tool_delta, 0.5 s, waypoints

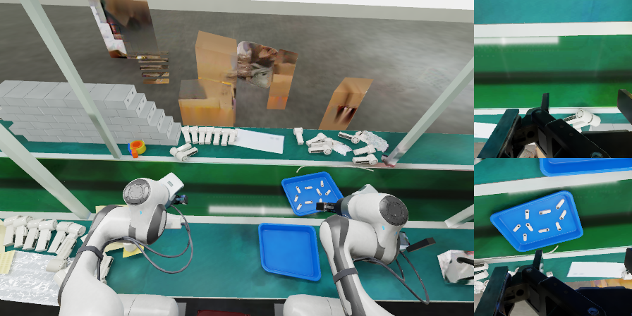R 393 751 408, 2 88 48, -100 -2 9, 88. L -234 791 450, 2 90 44, -100 3 -2, 74. Camera 1149, 3 75 66, 100 -3 0

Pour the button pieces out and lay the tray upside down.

R502470497505500507500 L491431540505505494495
